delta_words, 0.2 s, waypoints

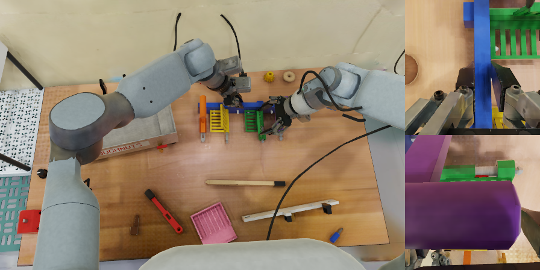R 184 887 410, -52 85 5, 1 6 -100, 77. L 131 913 486, 50 87 2, 1 2 -100, 16. Camera 965, 0 92 38, 100 0 0

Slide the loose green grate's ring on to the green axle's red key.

R up 1 away 6 tipaway 1 close 41 L right 0 close 16
